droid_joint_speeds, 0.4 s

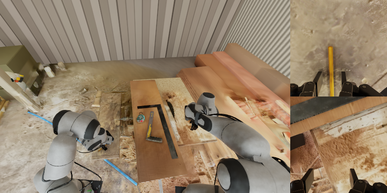R joints -2 -9 -1 -136 0 124 -87, 457 -411 237, -5 1 -100, 99 -13 -5, 61. L joints -27 36 21 -152 27 184 5, 355 368 -100, -1 18 -98, -68 -73 -12, 34. Camera -49 -44 1112, 68 2 -74, 6 -100 2

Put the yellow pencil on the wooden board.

[0.00, -0.01, 0.00, 0.00, 0.00, 0.00, 0.00, 0.31, 0.00, 0.00, 0.00, 0.00, -0.02, 0.00, 0.01, 0.62]
